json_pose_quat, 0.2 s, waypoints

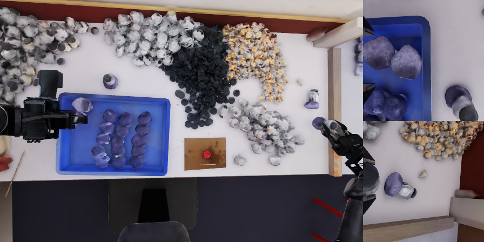R 288 -666 111, 68 13 -73, 17 -99 -2, 41. L 311 264 115, -1 -4 -100, -4 -100 4, 66. Camera 322 -5 854, -2 -12 -99, 0 -99 12
{"right": {"position": [0.288, -0.666, 0.111], "rotation": [0.040, -0.926, -0.074, -0.369], "gripper": 0.041}, "left": {"position": [0.311, 0.264, 0.115], "rotation": [0.022, 1.000, -0.021, -0.006], "gripper": 0.066}}

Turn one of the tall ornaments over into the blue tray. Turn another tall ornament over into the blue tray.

{"right": {"position": [0.286, -0.648, 0.145], "rotation": [0.032, -0.927, -0.080, -0.364], "gripper": 0.030}, "left": {"position": [0.314, 0.244, 0.140], "rotation": [0.071, 0.997, -0.013, 0.000], "gripper": 0.071}}
